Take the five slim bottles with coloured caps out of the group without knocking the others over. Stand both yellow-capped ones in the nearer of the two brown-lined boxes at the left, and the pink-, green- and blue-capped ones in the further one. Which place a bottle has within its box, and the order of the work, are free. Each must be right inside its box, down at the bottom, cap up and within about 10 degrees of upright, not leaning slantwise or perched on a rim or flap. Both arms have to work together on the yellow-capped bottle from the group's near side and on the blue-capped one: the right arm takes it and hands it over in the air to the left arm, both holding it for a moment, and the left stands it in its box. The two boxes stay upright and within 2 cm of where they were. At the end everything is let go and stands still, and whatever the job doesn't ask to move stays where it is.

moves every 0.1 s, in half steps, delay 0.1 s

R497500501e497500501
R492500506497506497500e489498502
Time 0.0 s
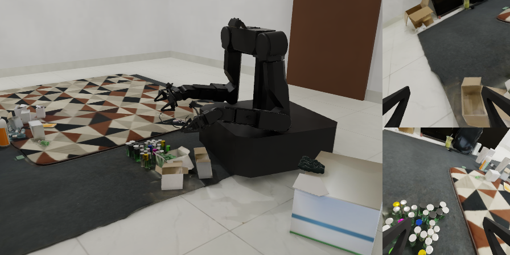C520 R451649739413537469457471585099e555644799 L487649636412538471482531593099e606644653

R482502508494510494500e477496505
R474506508493512489500e461494509
R466512518493516485500e448490515
R465516521493518483500e440486519
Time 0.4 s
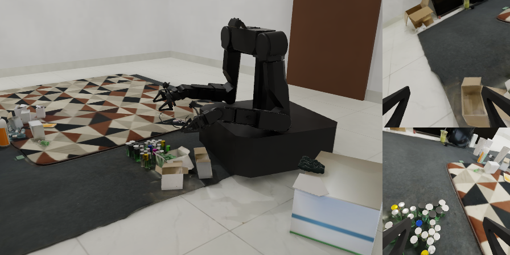C520 R447650742413543475465481592099e549643800 L487649636412538471482531593099e606644653

R465524526493522478500e436482520
R467530528492524474500e431478520
R471536534494526468500e427474521
R476540538493528466500e426470522
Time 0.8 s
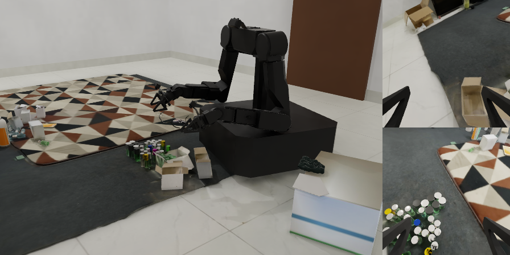C520 R442655746419557486478493597099e538640803 L487649636412538471482531593099e606644653

R483540543496530464500e426466522
R490542547496532463500e431462522
R495538549496532463500e432460523
R502534554498532463500e439458523
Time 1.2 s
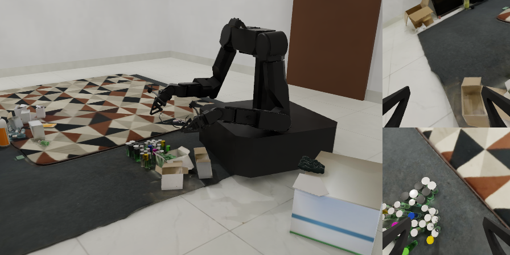C520 R440664754437578498503504600099e524633806 L487649636412538471482531593099e606644653

R506528555499532466500e446458521
R511524553499532466500e451460519
R512518549500530470500e457462519
R510510544500526477500e464464517
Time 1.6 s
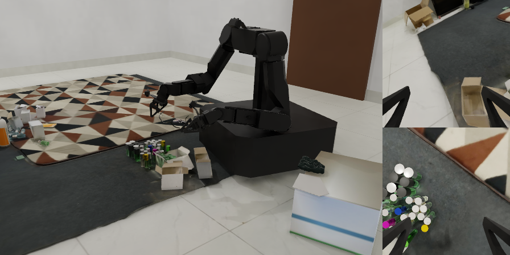C520 R444670763462592507528504596099e513626809 L487649636412538471482531593099e606644653

R510506538500522481500e471470515
R506502532503518486500e479478512
R503502522501510492500e487486508
R498500516e495492507
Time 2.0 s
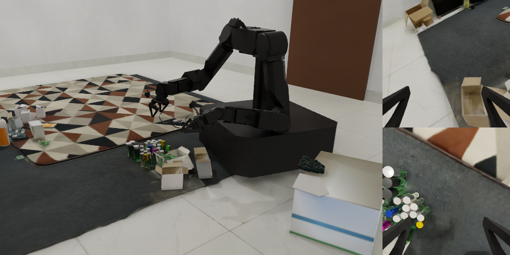C520 R447672768476597510541501591099e508621811 L487649636412538471482531593099e606644653

R497498514
R498500512
R496500511
R498500512
R499500510
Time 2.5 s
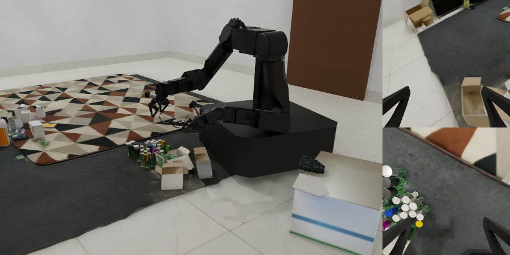C520 R447672769477597509542501591099e508621812 L487649636412538471482531593099e606644653

R498500506
hold
hold
hold
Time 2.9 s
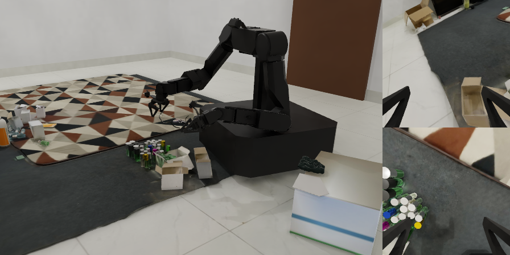C520 R446672770477597510543501590099e508620812 L487649636412538471482531594099e606644653

hold
L495500507502502501500e496500499
L481498525506506502500e484500492
L458494553510514501500e463500485
L436488579515522501500e439498474
L425488596517526500500e423494466
L425492615517530495500e414490461
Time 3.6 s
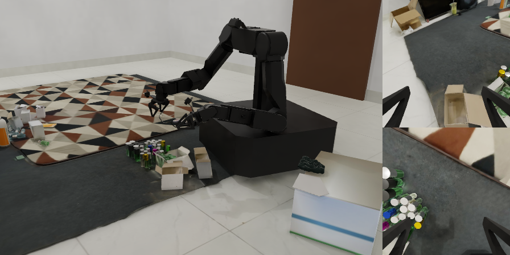C520 R446672770477597510543501590099e508620812 L479647649409539485492520598099e598643650

L430498632516536491500e404484459
L438502639513540488500e397476457
L452512636508540484500e393466455
L467524628502538477500e392458457
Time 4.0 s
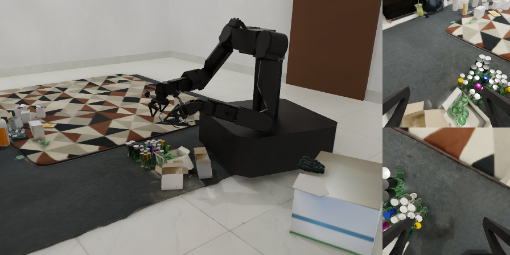C520 R446672770477597510543501590099e508620812 L466646677412545515519505598099e579640643

L484538615496538471500e393450462
L499546599492536469500e396442463
L509558569484530469500e402436465
L518568540478526467500e411434468
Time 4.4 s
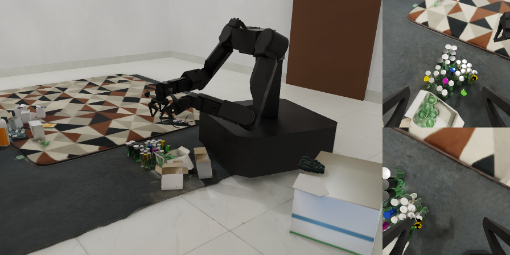C520 R446672770477597510543501590099e508620812 L464652702430561537545497589099e558630636

L521570514476520466500e420432474
L520568490473514469500e430434477
L519562471474510472500e439436480
L517554459475508476500e451444483
